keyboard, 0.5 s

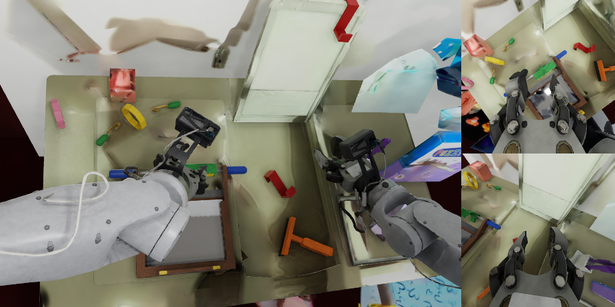R 398 732 339, -45 43 78, 84 -9 54, 42. L 98 707 267, 33 72 62, 88 0 -47, 41. Camera 866, 22 90 37, 97 -24 0

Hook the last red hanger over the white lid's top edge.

R> a1 f31 s28 k7 q5 l4 x1 L> a55 r11 w5 k3 q2 j1 x1
